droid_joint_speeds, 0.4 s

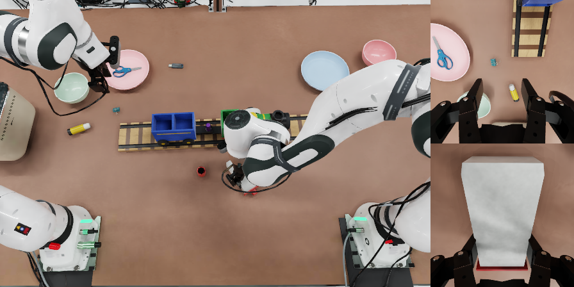R joints 30 25 35 -132 -7 139 39, 154 -89 19, -23 -15 -96, 53 -85 0, 61. L joints -24 -14 3 -139 1 125 67, 428 372 244, 0 0 -100, -100 -3 0, 57. Camera -94 16 1035, 36 1 -93, -1 -100 -1

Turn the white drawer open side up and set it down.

[-0.09, -0.17, 0.12, -0.01, 0.12, -0.14, -0.06, 0.76, -0.02, 0.09, 0.04, 0.06, -0.33, 0.05, 0.05, 0.08]
